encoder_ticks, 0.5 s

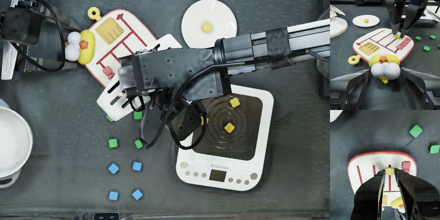R joints 9 21 10 -2 56 -122, -58 -45 35, 2 3 -100, -68 73 1, 12. L joints 5 19 58 16 -49 -7, -9 59 18, -14 -87 -47, -99 14 5, 54. Camera -114 -1 884, 0 -11 -99, 0 -99 11
2147,2288,2162,2025,2689,658,12,2107,2267,2705,2228,1486,1971,54

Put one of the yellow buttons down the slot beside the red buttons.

2166,2265,2193,2025,2679,675,0,2107,2267,2705,2228,1486,1971,14
